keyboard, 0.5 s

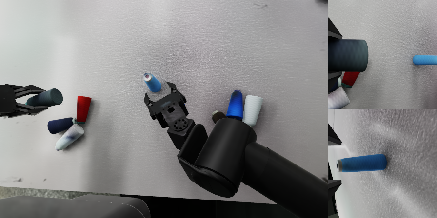R -115 563 143, -42 62 66, -87 -9 -48, 53. L -496 561 132, 58 80 17, 23 5 -97, 47. Camera 698, -17 97 16, 98 17 0

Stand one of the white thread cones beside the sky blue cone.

R> d30 f2 s13 k7 e3 L> d23 f2 w3 i17 e10 j6 x44
